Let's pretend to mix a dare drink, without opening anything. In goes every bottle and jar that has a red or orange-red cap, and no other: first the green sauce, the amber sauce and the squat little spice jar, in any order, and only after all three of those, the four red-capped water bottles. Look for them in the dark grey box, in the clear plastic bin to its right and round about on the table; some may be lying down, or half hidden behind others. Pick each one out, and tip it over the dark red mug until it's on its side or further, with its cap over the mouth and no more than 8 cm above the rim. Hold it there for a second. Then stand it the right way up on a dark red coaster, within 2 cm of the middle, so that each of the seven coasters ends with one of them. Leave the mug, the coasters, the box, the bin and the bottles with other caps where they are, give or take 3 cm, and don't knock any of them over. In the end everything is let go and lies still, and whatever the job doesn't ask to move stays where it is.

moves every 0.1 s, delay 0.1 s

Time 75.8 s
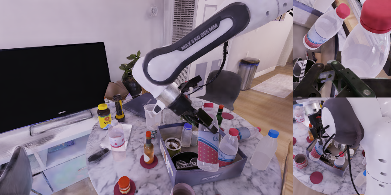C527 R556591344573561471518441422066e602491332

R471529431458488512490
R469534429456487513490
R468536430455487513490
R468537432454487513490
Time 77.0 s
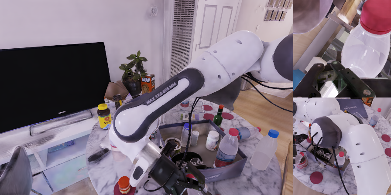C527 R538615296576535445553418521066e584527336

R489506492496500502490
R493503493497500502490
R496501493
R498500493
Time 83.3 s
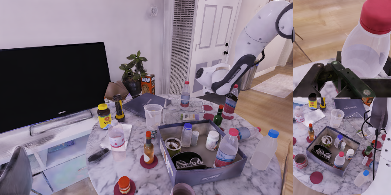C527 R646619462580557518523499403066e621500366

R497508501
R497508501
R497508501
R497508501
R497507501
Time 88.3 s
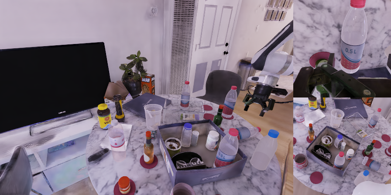C527 R648624415468590471527479406088e661476354

R490513504499500504500
R493506507
R495502508
R497501508
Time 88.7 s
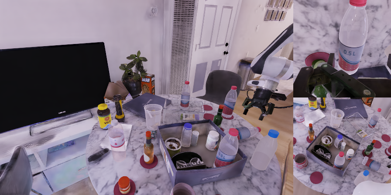C527 R647628413464588468528478407088e662479357

R497500508
R497501507
R497501506
R497501504
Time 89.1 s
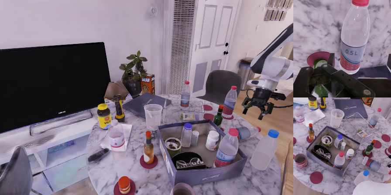C527 R646627415464588469528479406088e662479357

R498501502
hold
hold
hold
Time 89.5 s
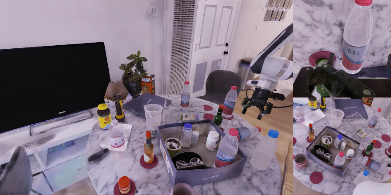C527 R646628415463588470527479406088e662480358

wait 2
R498505501501501500500
R496510502503502500500
R492523496503502500500
R488534488
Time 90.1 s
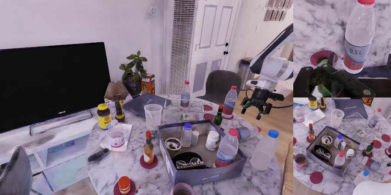C527 R645629416462588471527481406088e662480359

R486541481
R486543479
R488538482
R490533485
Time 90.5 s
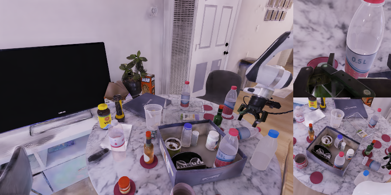C527 R640641412461588472526481405088e661485364

R493526489
R495520492
R496514490499500499500
R496510488498499499500
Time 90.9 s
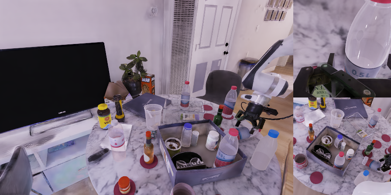C527 R637648409462588471526481405088e661489368

R497506491
R499503494
R500501496
R501500498
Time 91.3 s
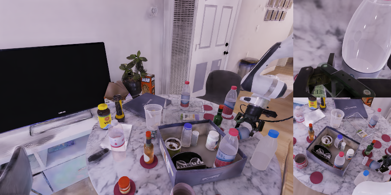C527 R636650407462587470527479406088e661490369

R502500498
R502500498
R501500497500500499460
R501499498500500499460
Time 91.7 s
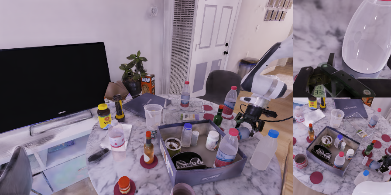C527 R637650407462588470527479406087e660490369

R500499498500500499460
R500498499500500499460
R500498500500500499460
R500498500500500499460
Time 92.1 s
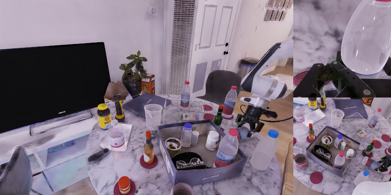C527 R637650406462588470527479406067e660490369

R500498500500500500460
R500498500
R500498500
R500498499
hold
R499490496498501500490
R498482493496500500490
R495467491496499501490
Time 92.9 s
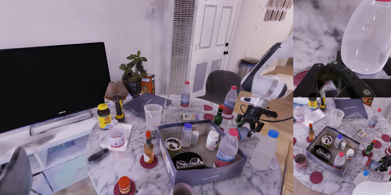C527 R637650406463588470526479406066e660489368

R492454490496498502490
R490452490497498502490
R489455489497498502490
R490465492499499503490
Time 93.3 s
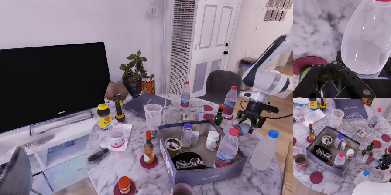C527 R635640404463587467527477407066e659483363

R491474496500499503490
R494484498
R495490499
R496494499499501503490
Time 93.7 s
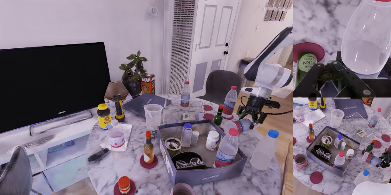C527 R633633404463587468529478407066e658479357

R496496499499501503490
R496496500
R497497502
R499497502
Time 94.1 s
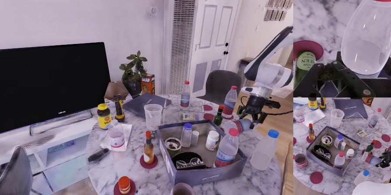C527 R632633403462586467528477407066e658478357

R500498503
R501499502
R501500502
R501501501
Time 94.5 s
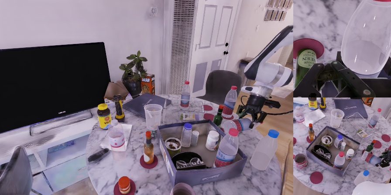C527 R632632403461586467528477407066e658478356

R502501501
R502501501
hold
hold
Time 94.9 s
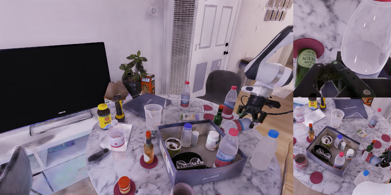C527 R632632403461586468529478407066e658478356

hold
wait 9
R494496495497499500490
R490490489495499501490
R478478485494499501490
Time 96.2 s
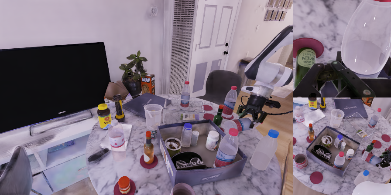C527 R631631402460585466529477407066e658478356

R469468482495498501490
R460461481495499501490
R455458480496499501490
R453460476496499500490
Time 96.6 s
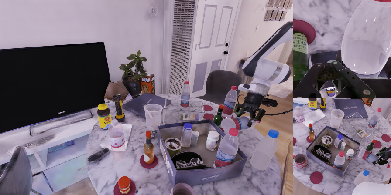C527 R623625399457581460533473410066e657476353

R454465472496498499490
R447469466496497497490
R440471462495496496490
R431475458495495495490
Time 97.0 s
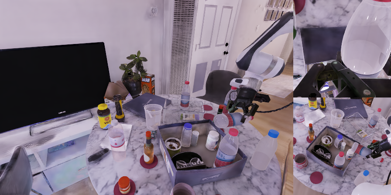C527 R608615392458578454538469413066e652473347

R426479456495494494490
R426483455495494494490
R427486455495494494490
R433489458495494494490
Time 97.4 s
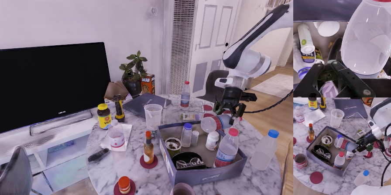C527 R585610379464577447544463418066e646471342

R439491460495495495490
R442495461496496495490
R443499461496496495490
R442503459497497496490
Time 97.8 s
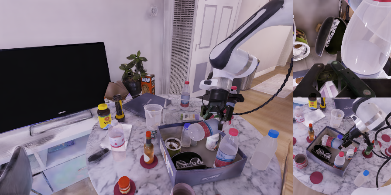C527 R567606366472576441549458423066e640472341

R440507458498497496490
R440509453498497497490
R441511448498497497490
R441512441497497497490
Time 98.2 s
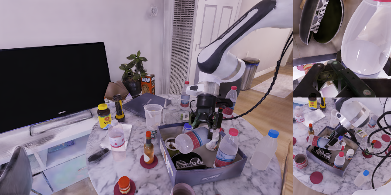C527 R550607351478574436553455429066e634474342

R441512436496496496490
R442514432496495496490
R442516431496494497490
R444520432496493497490
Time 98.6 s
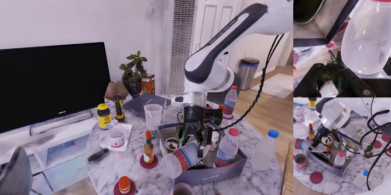C527 R535608331484571431558450435066e625479343

R447523434497492498490
R450524440497493498490
R451524444496494498490
R460520457497496497490
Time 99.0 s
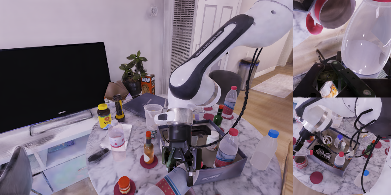C527 R522612309492567426563446444066e614487345

R468517467498497497490
R476511476498498498490
R482506480497498499490
R488503486
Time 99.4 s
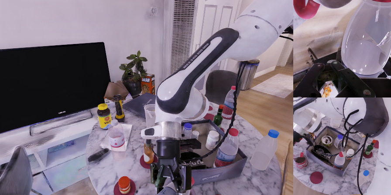C527 R513616299495563423566443450066e606495346

R494502491
R497502494
R499502495
R500501495
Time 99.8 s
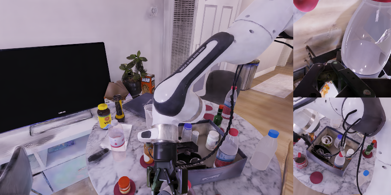C527 R511617297495561421566443451066e604497347

R501501495
R500501495
R500501497
hold
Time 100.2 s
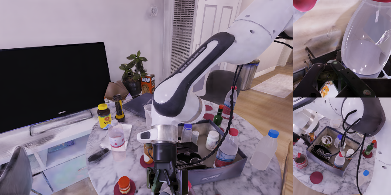C527 R511617296496562422566442452066e604498347

hold
hold
hold
hold
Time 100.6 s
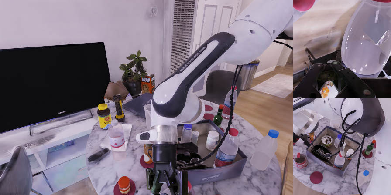C527 R511617295497562422565442451066e604498347

hold
R505501502503500497490
R511502502506499493490
R521500502512498487490
R531497501517496482490
R541492503525496476490
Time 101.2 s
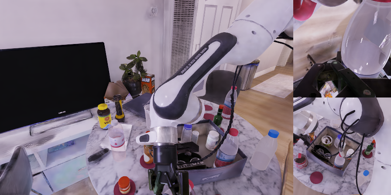C527 R514619296503566425561439449066e603497345

R549487505531495472490
R555484508535495470490
R558482510537496470490
R560482512537496470490
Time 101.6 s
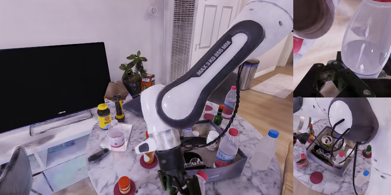C527 R527618297529580448547441435066e603491334

R561484514537497470490
R561486516536497470490
R558488518536497470490
R554491522535498471490
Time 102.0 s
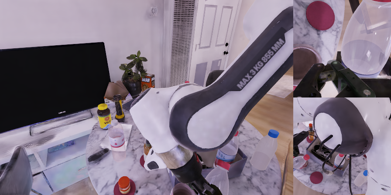C527 R545614300557580481534457417066e602487323

R551493526535498472490
R546499532534499473490
R543504536534500474490
R536512535529501478490
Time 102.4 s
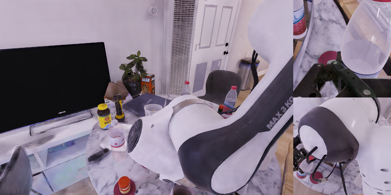C527 R561611309577563510528482406066e598491316

R529518531525501482490
R517526520516500489490
R507531511510500494490
R499530503504500498490
